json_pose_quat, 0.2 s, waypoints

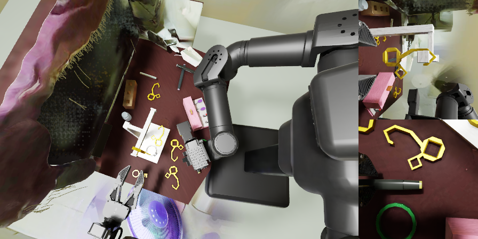R 294 70 35, 0 1 -100, -86 -51 0, 14. L 498 161 201, -18 -97 -14, -98 19 -1, 43. Camera 348 126 859, 4 -25 -97, -99 -17 0
{"right": {"position": [0.294, 0.070, 0.035], "rotation": [0.002, -0.869, 0.495, 0.002], "gripper": 0.014}, "left": {"position": [0.498, 0.161, 0.201], "rotation": [0.503, 0.479, -0.583, 0.422], "gripper": 0.043}}

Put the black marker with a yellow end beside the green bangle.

{"right": {"position": [0.292, 0.072, 0.015], "rotation": [0.002, -0.867, 0.498, 0.002], "gripper": 0.000}, "left": {"rotation": [0.507, 0.481, -0.579, 0.420], "gripper": 0.044}}
